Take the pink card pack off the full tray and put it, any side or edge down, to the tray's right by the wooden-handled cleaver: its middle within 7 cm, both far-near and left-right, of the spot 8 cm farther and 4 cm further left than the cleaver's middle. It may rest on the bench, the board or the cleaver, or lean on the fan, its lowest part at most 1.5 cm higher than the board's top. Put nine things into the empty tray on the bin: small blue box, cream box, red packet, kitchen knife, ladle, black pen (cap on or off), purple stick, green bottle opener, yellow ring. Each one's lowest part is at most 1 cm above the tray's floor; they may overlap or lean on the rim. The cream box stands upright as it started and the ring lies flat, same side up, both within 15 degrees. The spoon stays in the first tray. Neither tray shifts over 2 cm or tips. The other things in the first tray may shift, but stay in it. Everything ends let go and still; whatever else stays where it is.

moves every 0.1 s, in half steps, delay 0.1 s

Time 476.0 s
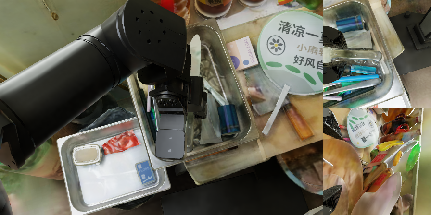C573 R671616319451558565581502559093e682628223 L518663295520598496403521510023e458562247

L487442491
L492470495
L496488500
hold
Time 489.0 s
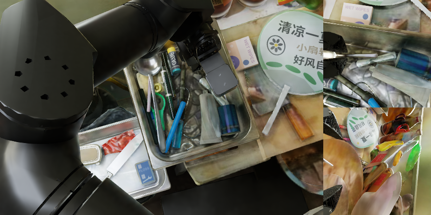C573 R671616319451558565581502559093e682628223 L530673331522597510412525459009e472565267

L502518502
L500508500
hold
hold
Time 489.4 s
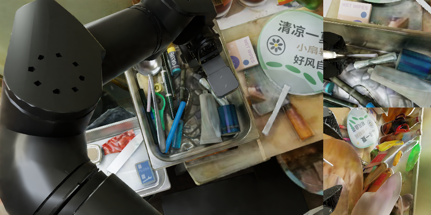C573 R671616319451558565581502559093e682628223 L531676331522597510412525459009e473567268

hold
L498500500500500500514
L498500500500500500510
L498500500500500500508
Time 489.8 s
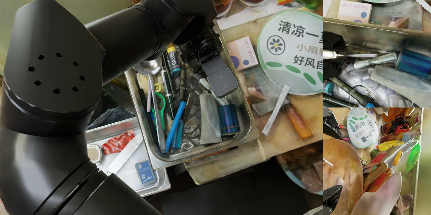C573 R671616319451558565581502559093e682628223 L531676331522597510412525459016e473567268

hold
hold
hold
hold
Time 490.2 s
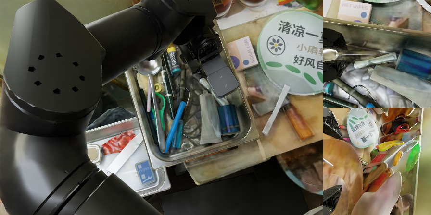C573 R671616319451558565581502559093e682628223 L531676331523597510412525459017e473566268

L494478498
L488456497
L463446488497508508500
L439448478495516516500
L412462472495518520500
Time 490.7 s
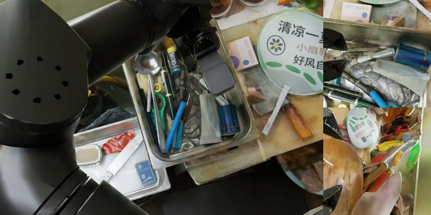C573 R671616319451558565581502559093e682628223 L524667327518598506408519464017e471562265

L392474467495518522500
L390486465495516520500
L400492468495514518500
L425496475497510514500
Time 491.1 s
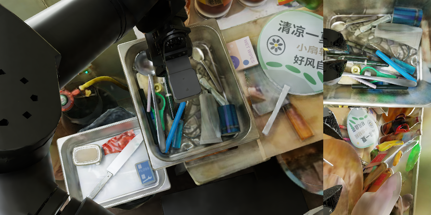C573 R671616319451558565581502559093e682628223 L506664321506600502403506475017e468557261

L447496483497508510500
L475496490
L490498499
hold
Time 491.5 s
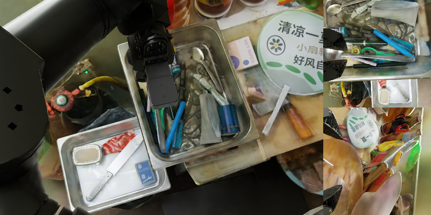C573 R671616319451558565581502559093e682628223 L497664318500600500402500480017e466557259

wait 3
L500520502
L500540506500502498500
L500548502
L500542500
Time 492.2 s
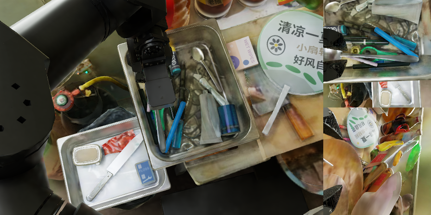C573 R671616319451558565581502559093e682628223 L496668319501600500402501480017e467558260

L502532500
L502526500
L502516500
L502506500
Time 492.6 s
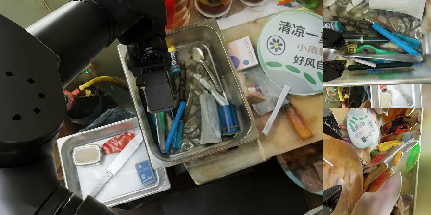C573 R671616319451558565581502559093e682628223 L496674319501600500402501481017e468561261

hold
hold
L502502502500500502482
L502502502500500502482
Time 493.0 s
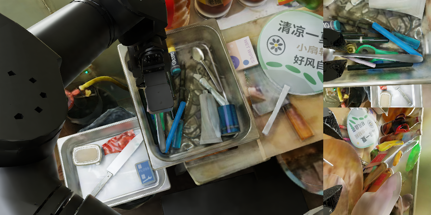C573 R671616319451558565581502559093e682628223 L496674319500600500402500481013e468561262

L502500500500500500488
L502500500500500500488
L502500500500500500488
L500480498
L500460498
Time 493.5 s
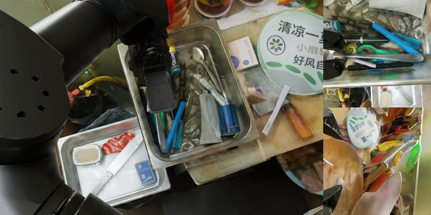C573 R671616319451558565581502559093e682628223 L496674319500600499402500481013e468560261

L498444494
L497438490
L495428480
L492418473
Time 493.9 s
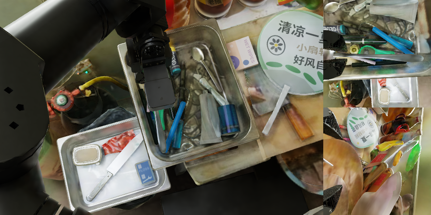C573 R671616319451558565581502559093e682628223 L496662316500600499402499481013e465555257

L493430478
L495448484
L499476490
L500492496
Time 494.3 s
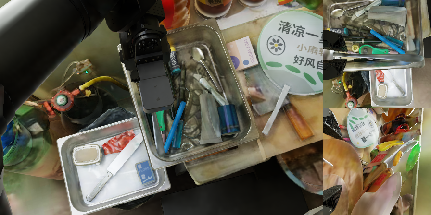C573 R671616319451558565581502559093e682628223 L495651313500600500402500481013e463551251

hold
hold
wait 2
L477498483500496500490
L452498465500494500490
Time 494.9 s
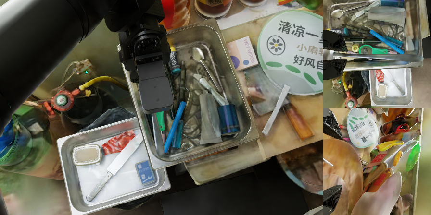C573 R671616319451558565581502559093e682628223 L494651312500600500402500480013e461551247

L418500439500490500490
L399500421500486498490
L389500415500482498490
L391500415502482498490
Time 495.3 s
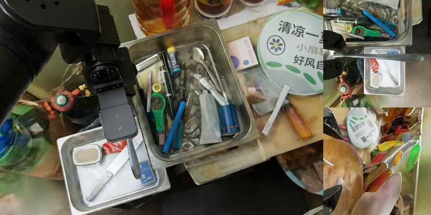C573 R671616319451558565581502559093e682628223 L474651297500600499404500472013e454557230

L397518417502480500490
L399536417502478498490
L423572425500456498490
L442600438500434498490
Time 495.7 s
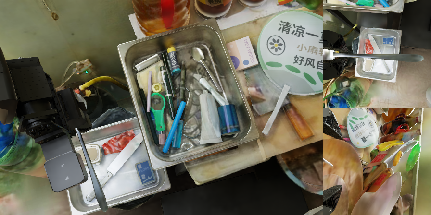C573 R671616319451558565581502559093e682628223 L456656283499600500409500458013e450567213

L477626448498434498490
L497638460498438498490
L510642469498440498490
L508642470496440498490
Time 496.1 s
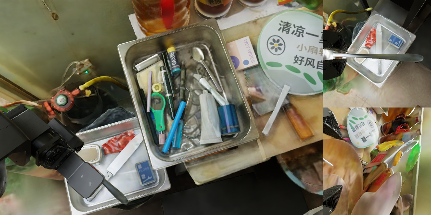C573 R671616319451558565581502559093e682628223 L451684276500600502444502417013e451577205

L508638472494434498490
L502638476494426500490
L500644472490426501490
L505646478492426499490
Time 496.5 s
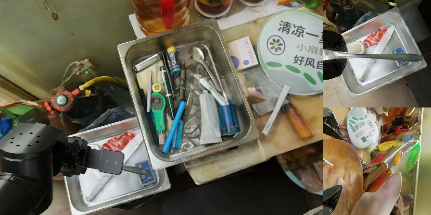C573 R671616319451558565581502559093e682628223 L452707274503600503489503401013e451574220

L506630492496432500490
L506616494496434500490
L504586498498456500490
L504564500498480500490
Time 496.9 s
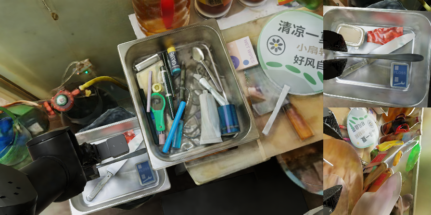C573 R671616319451558565581502559093e682628223 L453732272503600502538501407013e456587237

L502554502500492500490
L504556504
L504556500
L502556500
